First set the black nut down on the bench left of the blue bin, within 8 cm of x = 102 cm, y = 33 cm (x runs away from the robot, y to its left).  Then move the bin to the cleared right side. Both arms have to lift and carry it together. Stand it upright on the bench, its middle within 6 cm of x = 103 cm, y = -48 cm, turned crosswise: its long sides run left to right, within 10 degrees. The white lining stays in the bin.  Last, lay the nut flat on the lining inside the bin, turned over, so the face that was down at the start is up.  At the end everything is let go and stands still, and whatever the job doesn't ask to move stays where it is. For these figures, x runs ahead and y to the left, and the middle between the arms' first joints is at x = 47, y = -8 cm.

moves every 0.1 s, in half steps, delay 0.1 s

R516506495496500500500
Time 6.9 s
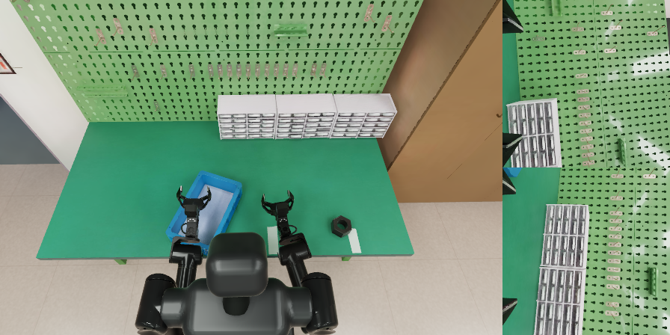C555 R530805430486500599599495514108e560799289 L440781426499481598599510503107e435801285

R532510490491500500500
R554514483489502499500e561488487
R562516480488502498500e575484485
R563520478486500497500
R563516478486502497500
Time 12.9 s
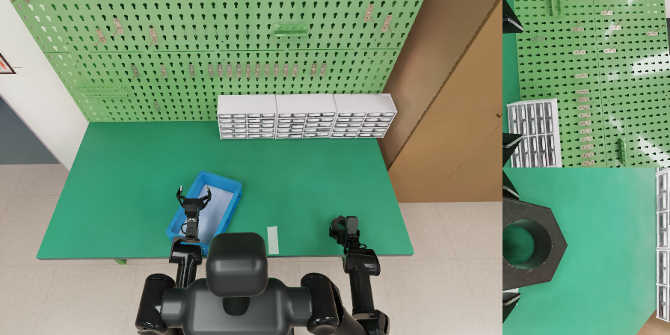C555 R613848399505564577600499494086e593784277 L440781426499481598599510503107e435801285

R496504500500500500484
R496504500499500502484
R496504498499500502484
R496504498
R496502498
R496502498
R496502498
R496502498
R496502498
R496502498
R496502498
R496484498500498500490
R494466499500494500490
R495442504502490496490 Le460498504
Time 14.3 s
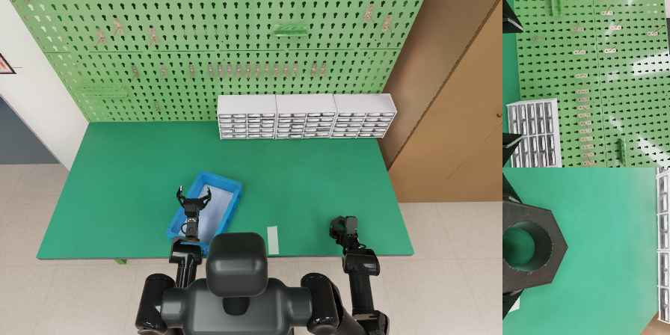C555 R611847398502565576600501496086e594783276 L440781426499481598599510503107e434801285

R494426508505488494490 Le447498506
R481426506505484494490 L504498500
R473430504505480496490
R465434507505478496490 L506502497496506503500e437492504
R461440507505480494490 L511504492495512506500e412488504
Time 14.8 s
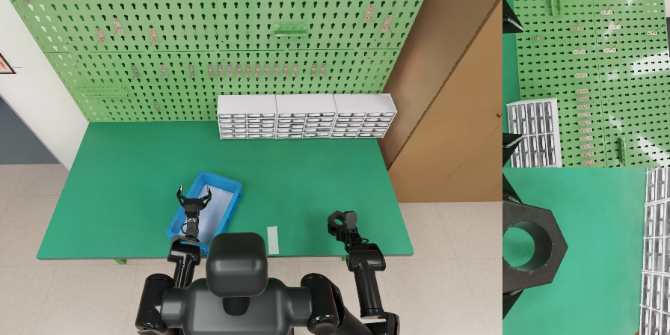C555 R603831399492563577599499512086e600778274 L441782425501482598600509501107e426800286

R454446506505478494490 L521502486493520514500
R450450506505476496490 L527506482490522515500
R449454507505476496490 L524508481490524515500
R444458507505476496490 L524508479488524514500e428476499
R439464505505476494490 L522508480488524514500e429474502
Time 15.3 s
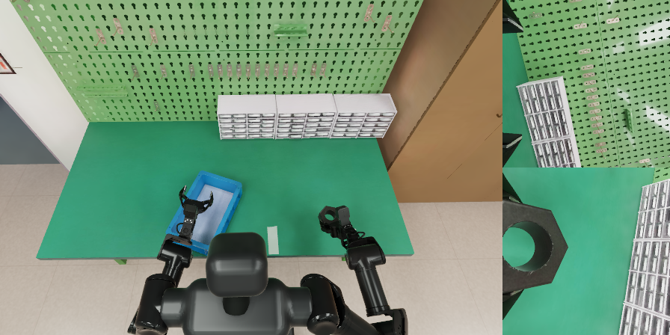C555 R589821399478562575595496532086e605773274 L447783422522492597596521480107e411797285

R438468506505476494490 L529508479489526517500
R435472507505474496490 L525512482489524517500
R435472507506474497490 L524508481490524515500
R435474507507474495490 L524506481488524514500
R434478506505476494490 L523506482489524517500
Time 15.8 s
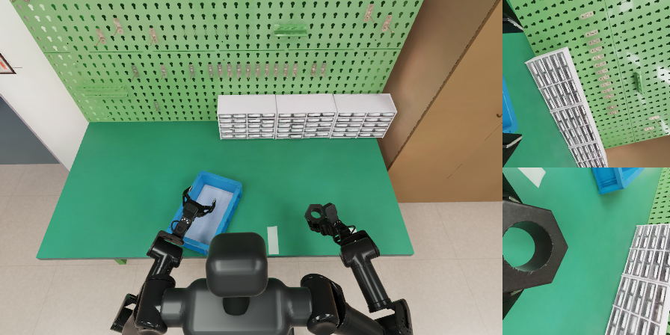C555 R572816400463560571585492552086e608770278 L454785417545506589584530456107e399791287

R433478508505476494490 L523506482489524517500
R433480508505474496490 L525508482490524515500
R433480508506474497490 L525506482490524515500
R435480509507474495490 L525508482489524517500
R433482508507474495490 L525506482489524517500
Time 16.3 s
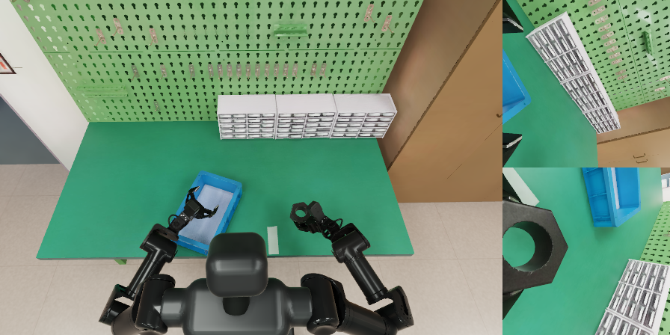C555 R554813400449560562571488569086e609769286 L461786412562521576567535435107e390786293

R432482510507476495490 L524508481489524517500
R431482507506476497490 L524508481489524517500
R431482507506474497490 L524508481489524517500
R433484508506476497490 L523508482490524515500
R432486510506476497490 L520510483490524515500
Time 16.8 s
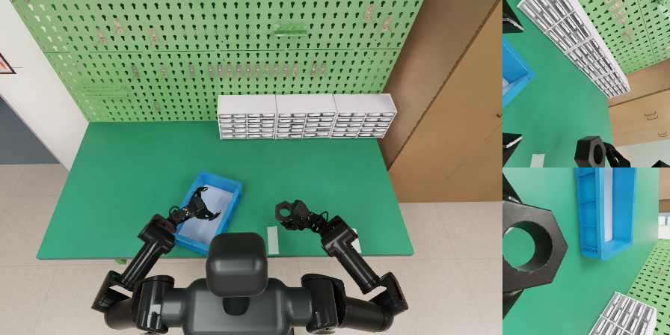C555 R536811400438560552554484583086e608770296 L469787407574536557545536418107e385780302

R432486510506476497490 L517514484489522517500
R432486510506476497490 L519512485488522519500
R433486508506476497490 L519512485488524519500
R433486508506476497490 L517510484489524517500
R432486510506476497490 L515512485489522517500
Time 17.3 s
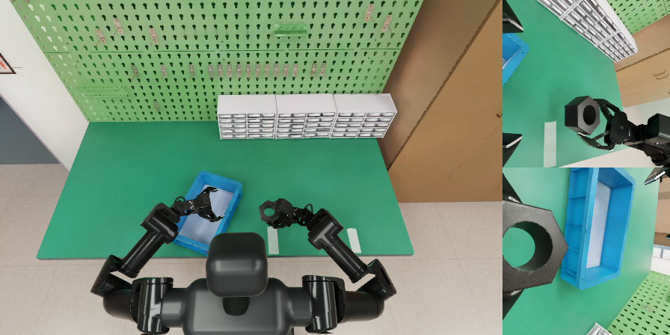C555 R519810401430560538533480592086e602773307 L475788401579552534519532407107e384775313

R430486509505476498490 L514514487489520517500
R431488507505476498490 L513512489490518515500
R435490509506478497490 L510512489492516512500
R461490509505486498490 L502510496495508509500
R469490509505488498490 L495510502
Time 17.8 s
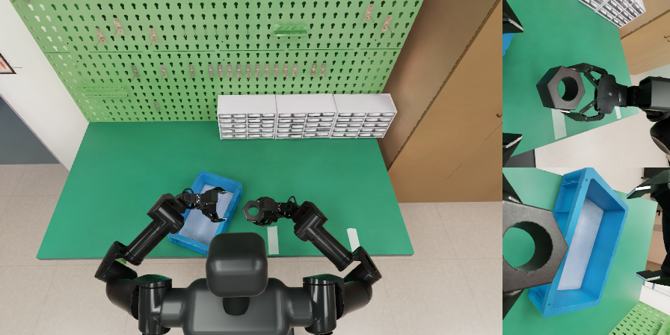C555 R502808401425561526514477596086e595775318 L480789398577562517500526404107e386771322

R467494508504488497490 L492510503
R461492505503488499490 L491512500
R474492507503490499490 L491510500
R481494506504492497490 L491510500
R485494508505494498490 L493506501
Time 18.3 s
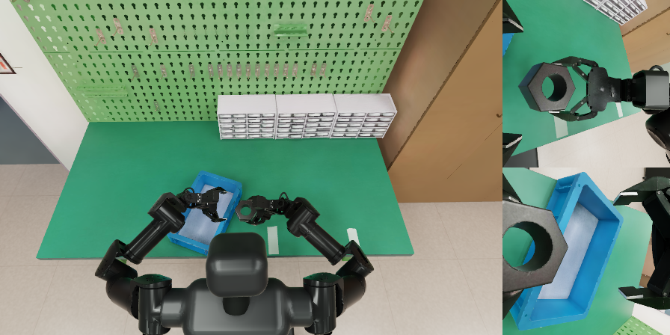C555 R495808402424562519505476597086e591776323 L480790398576562517500526403107e386771322

R486494506504494500490 L495504502
R488496505
R488494505503496499490
R487494504503494499490
R490494506
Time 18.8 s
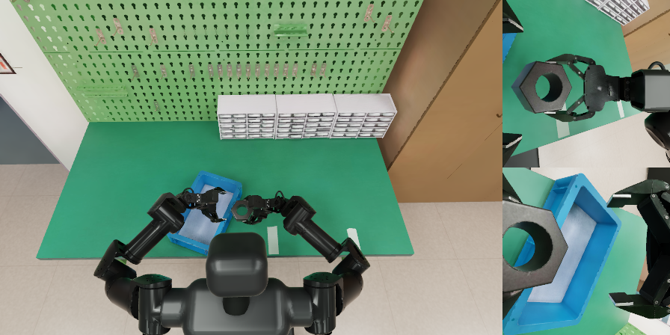C555 R491808402423562516500475597086e588776326 L479790398576563517500526403107e385770322

R495496506
R500496504
R502496505
R503496506
R504496505
R503494504
R503496504
R504498505
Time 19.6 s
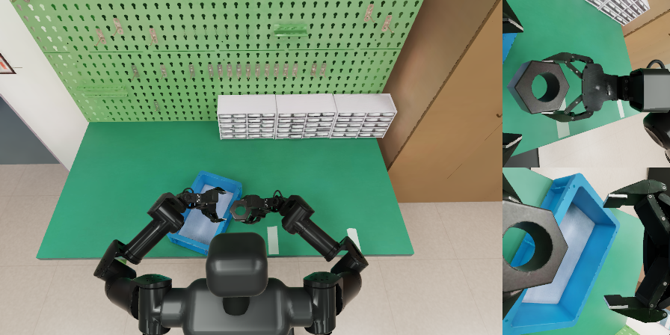C555 R490808402423562516499475597086e587776327 L479790398576563517500526403107e385770322

R504498505
R503498504
hold
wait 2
L509510500
L518522500
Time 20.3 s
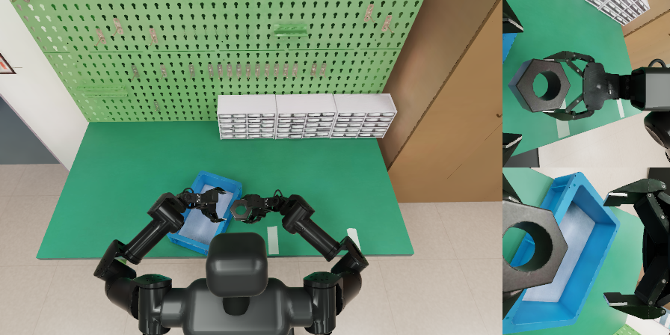C555 R490807402423562516499474597086e588775327 L479791398576563517501526403107e386771322

L529534501
L532540503
L522526500
L520522501
L520524506
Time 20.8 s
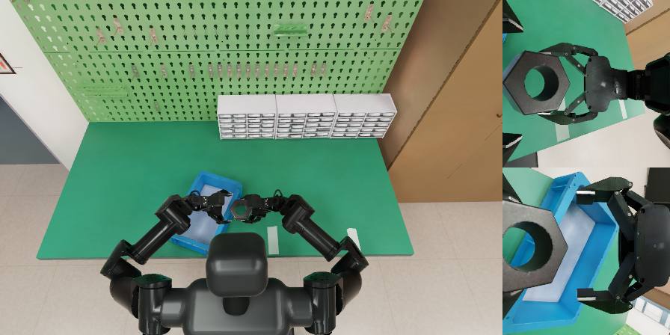C555 R490807402423562516499474597086e588775327 L485798399576563517501526403107e390774324

L521524504
L516516504
L514512503
L512512502
L512512502
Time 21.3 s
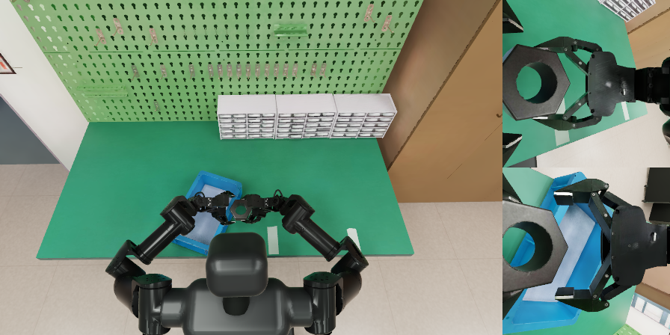C555 R490807402423562516499474597086e588775327 L488803400576563517500526403107e392775325

L512510502
L512510504
L510508503
L506504501499500497463
L504500500499500497463
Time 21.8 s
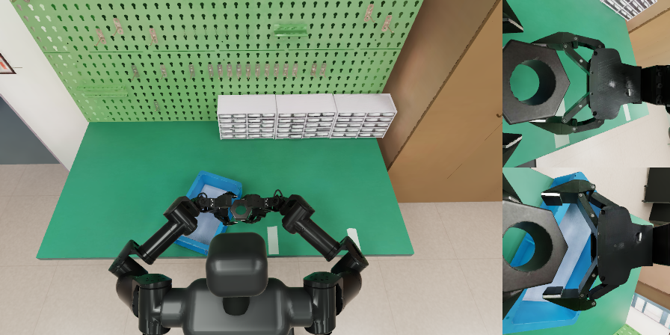C555 R490807402423562516499474597086e588775327 L490805401576562517500526403100e394776325

L503500499500500500471
L504500497500500500484
L504500497500500500484
L503500499500500500484
hold
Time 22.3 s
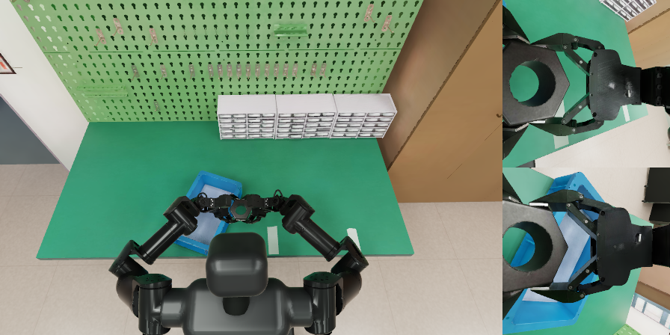C555 R490807402423562516499474597086e588775327 L490805401576562517501526403086e394777325

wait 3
R500500500500500500521
R500500500500500500521
R498500499500498500517
R499502497500498500505
R499502497
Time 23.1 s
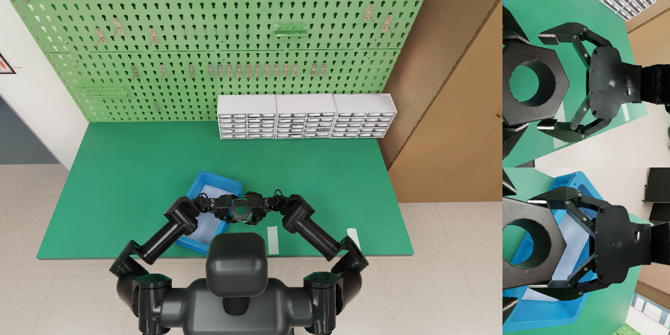C555 R490807403423562516499474596107e588775327 L491805401576562517501525403086e394777325

R499504497
R499504497
L481498502500498500490
L463500501498496499490
L443502502498492499490
L434504502498488499490
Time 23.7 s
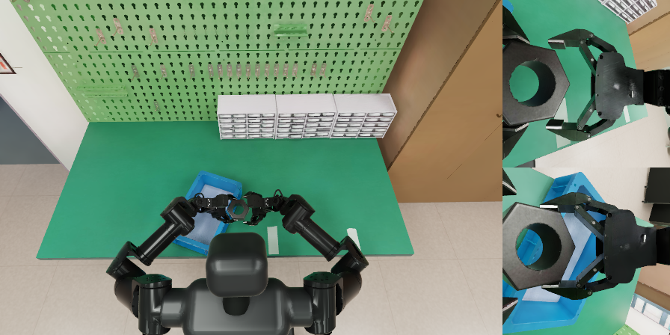C555 R490807402423562516499474597107e588775327 L484805401576562518503524403086e391776322

L429504506498486499490
L431504507496486498490
L430504509496484498490
L428504508496484498490
R490500493498504499500 L429506506496484498490
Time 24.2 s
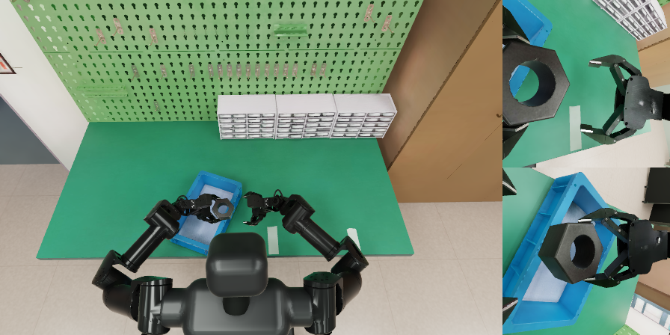C555 R490807402423562516499474597107e587776327 L467805403575561526517521404086e383773314

R481500484496506500500 L428506508496482498490
R466500474496506500500 L428506508496482500490
R462502469494508499500 L429506511496482500490
R458502465493508501460 L429506511496480498490
R457502466493510501460 L426510509496480498490
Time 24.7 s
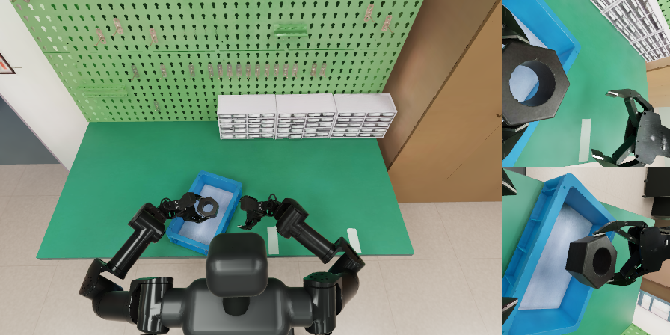C555 R483808397425564518506479598098e584779326 L450806405571560536532518407086e377769306

R456502464493510501464 L426510509496480500490
R456502464493508501484 L426508512494480499490
R458504465492508498495 L426508512495480497490
R457504466494510499500 L425510511496478498490
R455502465493510501500 L426510509496478500490
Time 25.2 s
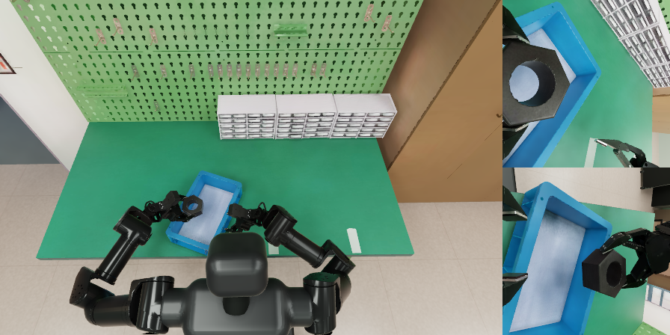C555 R473810388428566521515485598063e576784325 L432808408565560546549513414086e373766300

R458506463493508501500 L427510510494480499490
R458504465494508499500 L426510512494480499490
R458506465492510498500 L425512511496478500490
R455504465493510501500 L426514509496478498490e500506482
R458508465493508501500 L426516509495478497490e503508486
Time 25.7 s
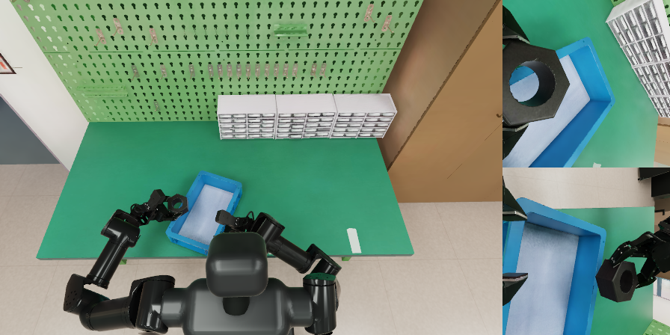C555 R462812380430568523524492597063e564789323 L414810410557561555564509423086e371764296

R458510465493508501500 L428518508495478497490
R458508467494510499500 L429518511495478497490
R458508465492510498500 L433524508495478497490
R458508465493508501500 L433526508495478497490
R464510470493508501500e463508485 L438536506495480497490
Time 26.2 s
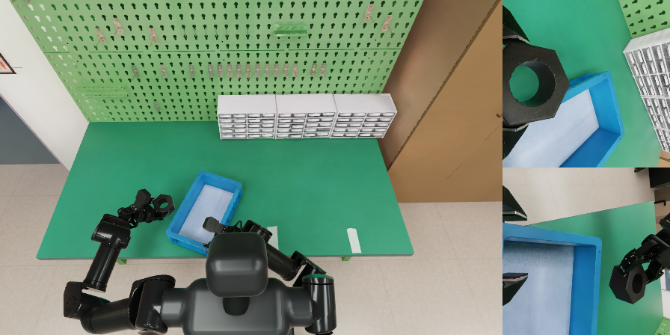C555 R451814372433570525532497595063e552793319 L397815413548563562577504437086e372766294

R471512474494508499500 L443544506495480497490
R485504485 L454552506496484498490
R495502493 L461558505498486499490
L471566503496488498490
L478564502496492498490
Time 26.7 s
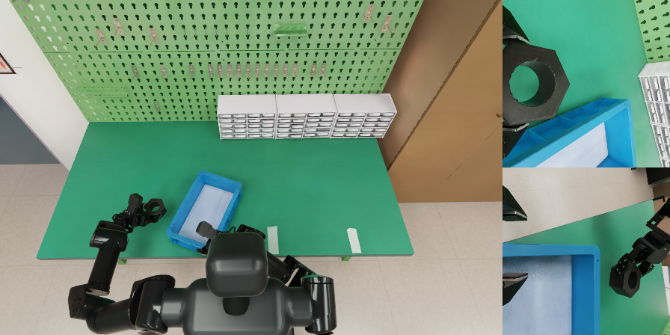C555 R448815368434571525535500594063e547794317 L386828414540564566585500448086e375770295

Re509494514 L487540503
Re511494514 L493532501
R507500508 L495532502500498500490
L496538498
L497530501
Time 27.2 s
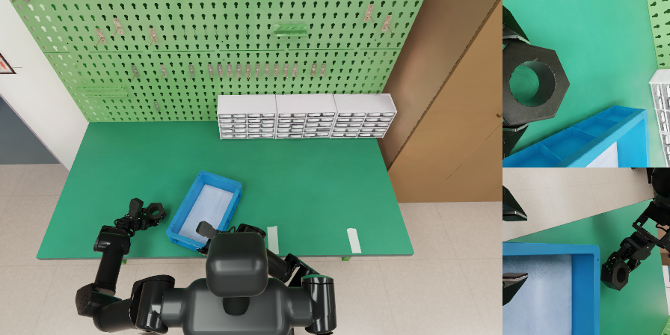C555 R448815368434571525536500593063e548793318 L384838414539564566586500450086e378774297

L497518501
L497514501
Re510492516 L497514501
Re511492517 L500516500
R503500504 L500516500
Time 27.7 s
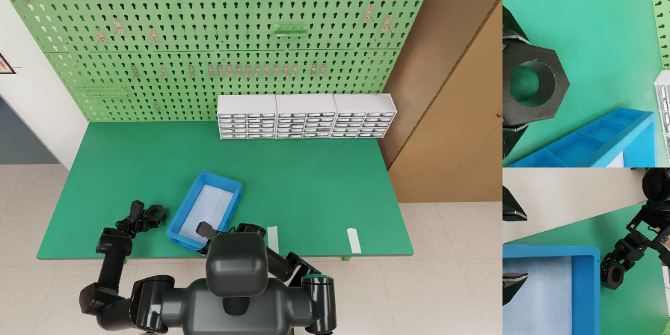C555 R448815368434571526536500593063e549793319 L384842414538564566587500450086e380776298

L500516500
R497500496 L500514500
R497498496 L500508500500498500522
Re507494513 L498504499500498500522
Re508494511 L498502499500500500518
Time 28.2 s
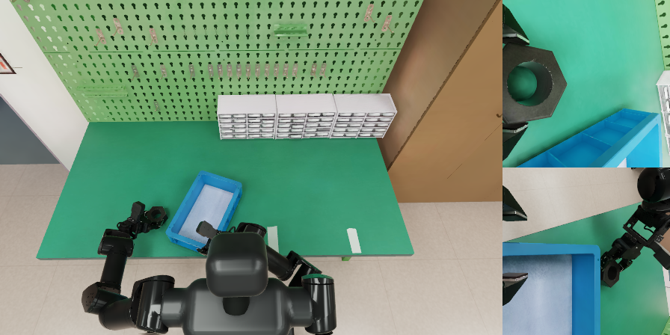C555 R447815368434570525536500593063e550792320 L384844414538564567587500451102e381777299

R503502504 L501502498500500500505
hold
hold
hold
hold
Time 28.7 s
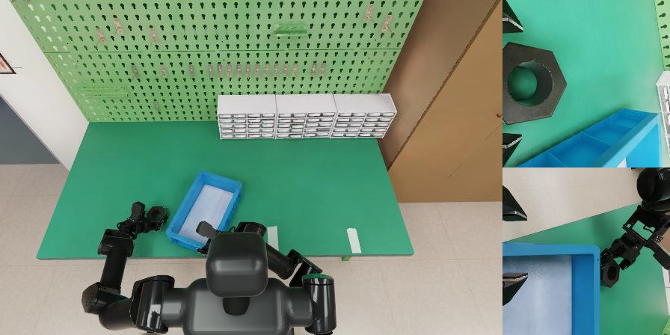C555 R448815368434571525536500593063e550792321 L384844414538564567587500450108e381777299

hold
hold
hold
L497484496
L496468495
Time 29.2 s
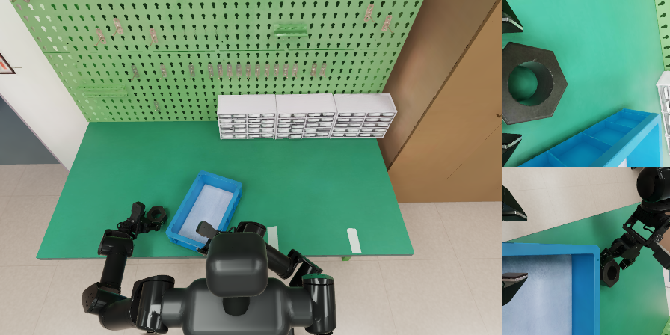C555 R448815368434571525536500593062e550792321 L384844414538564566587499451108e380776298

L492446494
L493436492
L491432491
L492434489
L498436495499498502500
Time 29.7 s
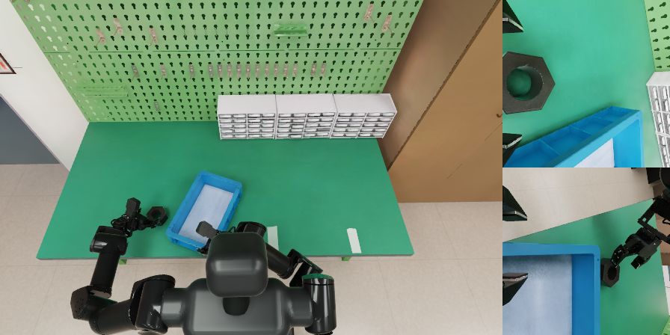C555 R448815368434571525536500593063e550792321 L383829412538564566587499451108e375771294

L504436497499496502500
L528450512502496501460
L547468522502496501460
L562478528503496499463
L562482532503496499483
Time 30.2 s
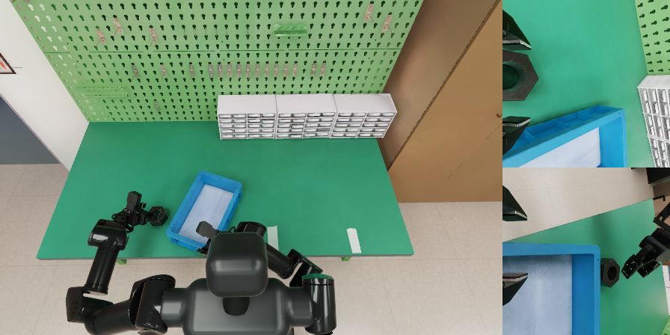C555 R448815368434571525536500593063e550792321 L390819415534565568590500456067e375770294

L564486533501498498495
L564486533500498500500
L564486533502496501500
L566488534
L564490533501498498500
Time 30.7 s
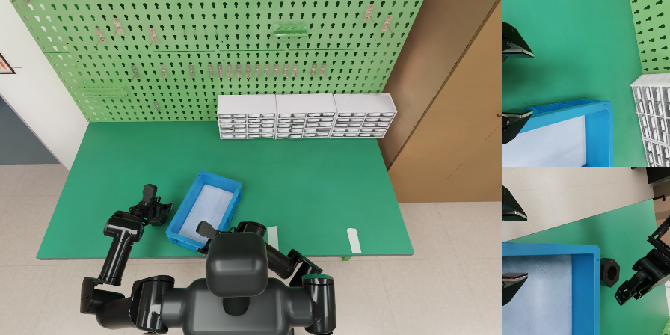C555 R448815368434571525536500593062e550792321 L405817422531565569591500459063e380775301

L559490533501496498500
L541492521
L534494517
L531496518502498501500
L533496519
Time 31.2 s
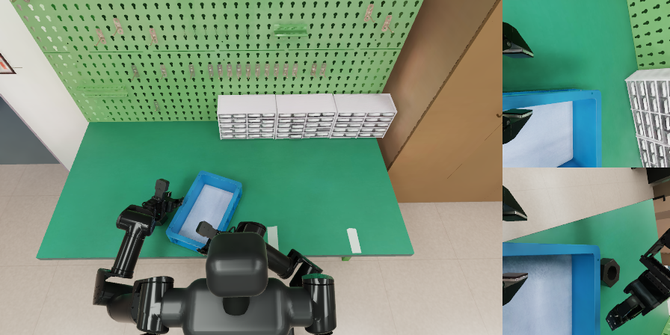C555 R448815368434571525536500593063e550792321 L416816428529564571592500462063e386779308

L525496513500498500500
L519496512
L518498509
L515498510
L512500508
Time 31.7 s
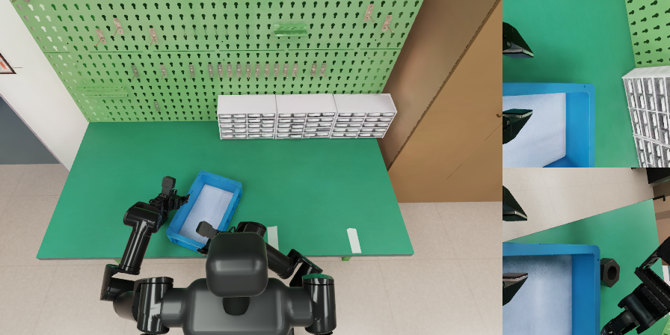C555 R448815368434571525536500593062e550792321 L421816430529564571593500463063e390781311

L512498508500498500500
L512500508e517508511
L510500507
L507498504
hold
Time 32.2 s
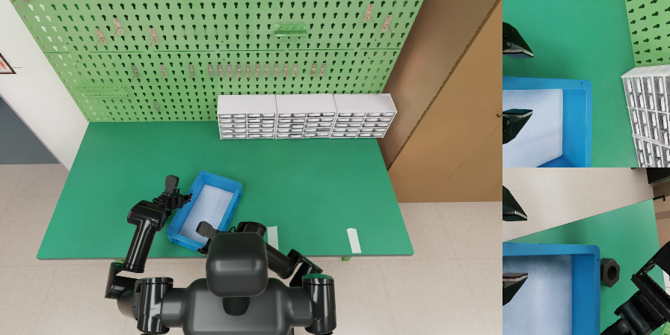C555 R448815368434571525536500593062e551792321 L423816432528565571593500464063e393782313

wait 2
R495518504 L502514510
R489534508 L503530515
R490546506 L508542515
R487542504 L508540515
R489538503e509492514 L507534513
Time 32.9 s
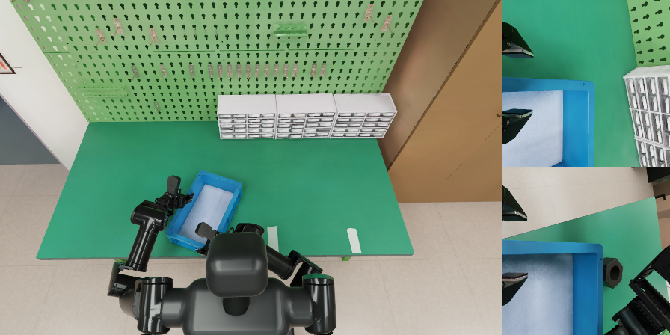C555 R445823370434570526536500593062e551792321 L424823435528564571593500464063e394783315

R491528500e510490516 L506526510
R497522505 L504520509
R495518502 L503516506
R495516502 L503514506
R495514502 L503514506
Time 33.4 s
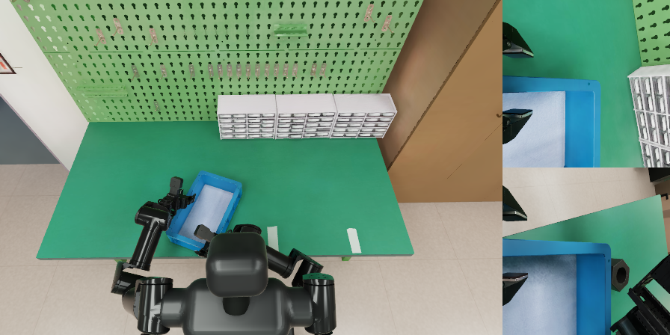C555 R444829370434571526536500593062e552791323 L425828437528565571593500464063e397784316

R495512502e503494513 L503514506
R493512501e504492513 L502514505
R498512504 L502510505
R498508499498500499460 L503506504500500500460
R498502499500500500460 L502500501500500500460
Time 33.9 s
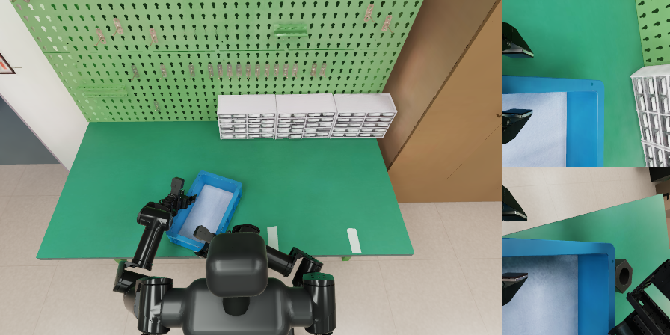C555 R443832371434571525536500593051e553790325 L426831438528565571593500464051e398784317

R497498501500500500460 L500500500500500500460
R498498499500500500468 L500500500500500500468
R496498498499498502478 L497498501502500501477
R496498498499500502478 L497498501502500501477
R498498499500500500478 L497500501500500500477
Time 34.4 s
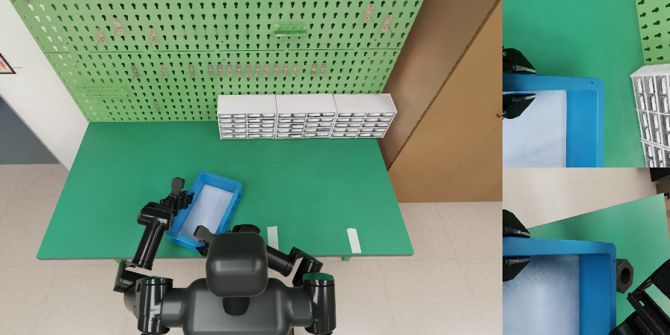C555 R443832371434571525536500593022e552790325 L426831438528564571593500463024e398784317

hold
hold
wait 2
R501482498 L503482499
R505464498 L507466499
R518452500501504503490 L527448505502502501490
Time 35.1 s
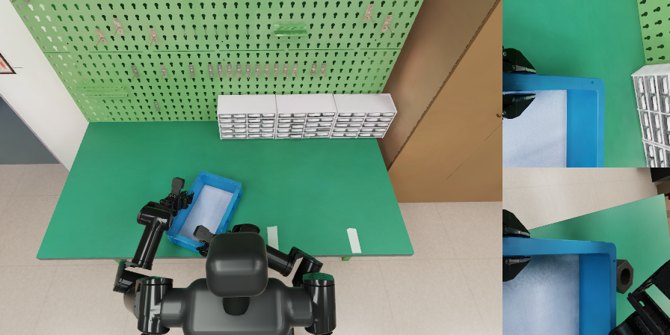C555 R443829370434571525536500593022e553790325 L426829437528566570593499464024e398784318

R529448501501506503490 L546442508504506500490
R541460499500508500490e528498499 L560450506504508500490
R545472496500508500490e535498498 L566462503503508499490
R550480499503508499490 L571468503503508499490
R551486497500510500490 L573474502503508499490
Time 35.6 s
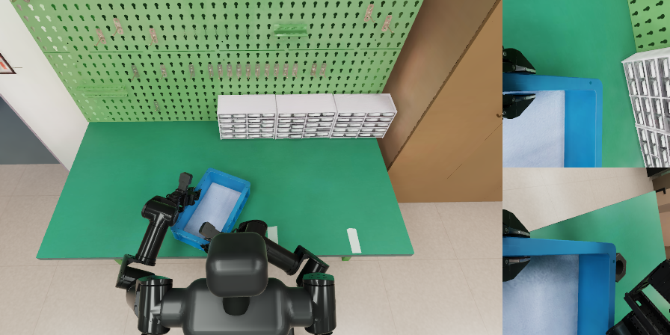C555 R452819369435571529541500591022e559790323 L440820437532565569591500458024e401783321

R552490495500510500490 L574480500503508499490
R552494495500510500490e545498487 L573482502503510499490
R553496498500510500490e550492490 L573484502503510499490
R555498499501508498490 L572486501503508499490
R553500498501508498490 L573488502503508499490
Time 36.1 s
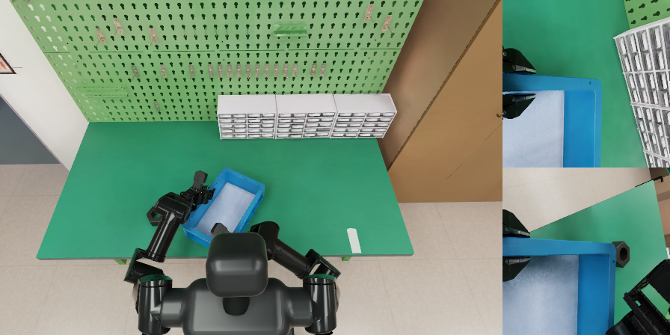C555 R465817367438570534548501588022e568790318 L458818437537565566587500451024e407784325

R554502496500510500490 L574490500503510499490
R554502496500510500490 L575492498500510500490
R554504496498510499490e551486484 L573494497500508500490
R553506498499510497490e555482486 L574494500503508499490
R555508499501508498490 L574496500503508499490
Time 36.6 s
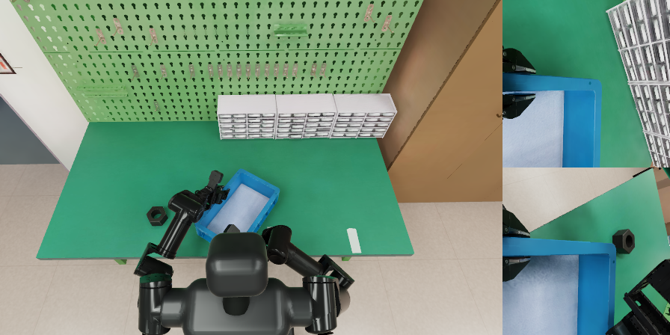C555 R477817366440571538555501584022e579789312 L475818436542565563583500445024e415785330

R555508499501510498490 L574498500503508499490
R555510497501510498490 L575500498501510498490
R553512498500510500490 L572504499501510498490
R555514499501508498490 L572504501503508499490
R553520498501508498490 L568510499502508501490
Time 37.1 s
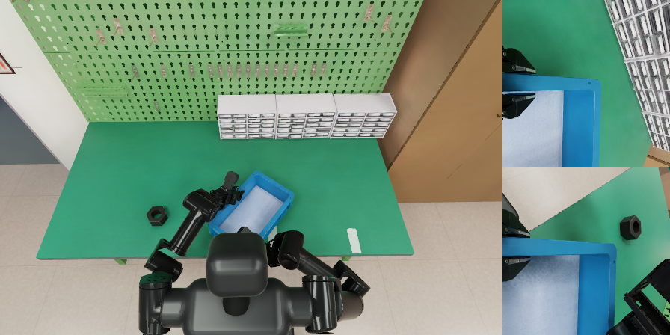C555 R489819365443570543561501579022e590785305 L493820435547565560579500438024e423784333

R548522498501508498490 L564514497502508501490e521488520
R533516497499506497490 L541508499e507486517
R525518499 L531510500
R524524501500504500490 L530514502501504498490
R525526499 L530518500
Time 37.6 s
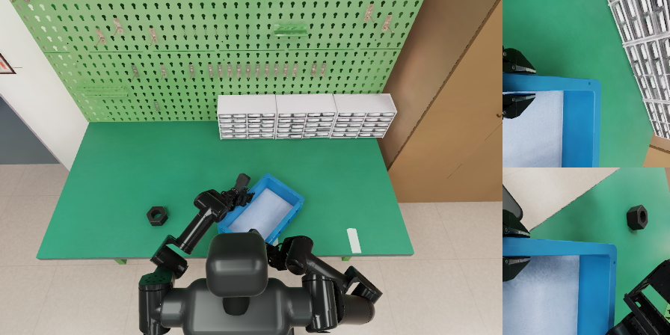C555 R497823365445570545564501577022e596781300 L504824434550565558576500435024e427782336

R522522498499504497490 L525514499
R516514499 L517504502e496488512
R511516501 L510504503e490486515
R507516504 L504504505504502502490
R509520500 L506510501
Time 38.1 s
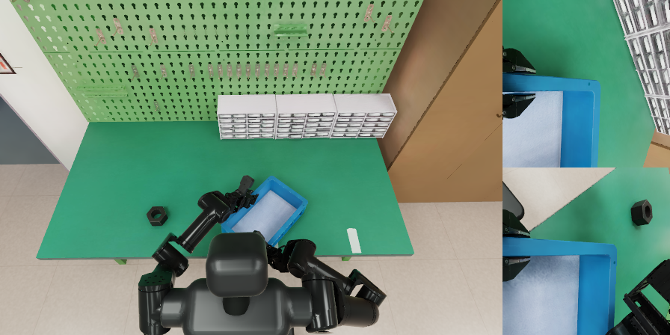C555 R499827365446570546565501576022e599780297 L507827434550565557575500434024e428781338

R509520500 L508510502
R510520498 L509510500
R510520498 L509510500
R508514497498502499540 L507504499501502498539e494492508
R505510496498502499540 L505502498500502500539e494492508
